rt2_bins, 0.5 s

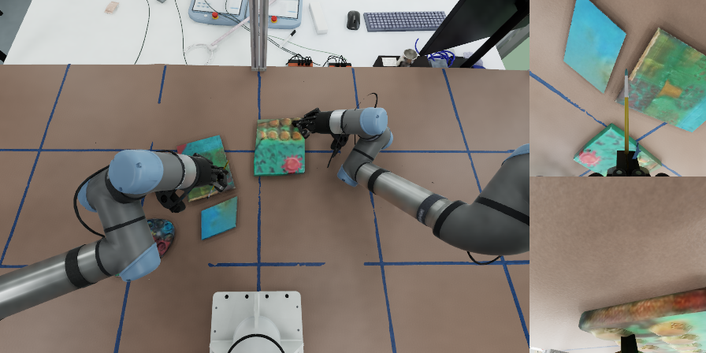R 692 -144 33, 39 64 -66, -86 51 0, 0. L 448 103 163, 33 -35 -88, 72 69 0, 4. Camera 194 -4 829, 34 -2 -94, -1 -100 2

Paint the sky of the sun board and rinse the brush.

0 128 128 128 128 128 128 254 127 129 127 128 128 128 255
